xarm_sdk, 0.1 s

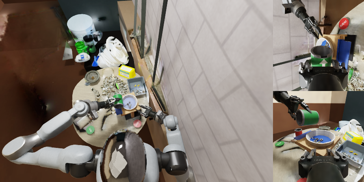R 388 -57 183, 52 76 -39, 83 -56 1, 37. L 411 91 263, 39 -74 -54, -20 51 -84, 71. Camera -13 -34 1281, 45 -1 -89, -2 -100 1
right.set_servo_cartesian([388.1, -57.5, 182.9, 178.6, -67.2, 56.9])
right.set_gripper_position(309)
left.set_servo_cartesian([411.3, 91.1, 262.6, -123.0, 2.9, -154.0])
left.set_gripper_position(592)

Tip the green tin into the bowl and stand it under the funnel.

right.set_servo_cartesian([386.2, -57.7, 176.1, 180.1, -66.3, 55.3])
right.set_gripper_position(304)
left.set_servo_cartesian([400.0, 116.7, 250.8, -121.8, -4.4, -149.4])
left.set_gripper_position(252)
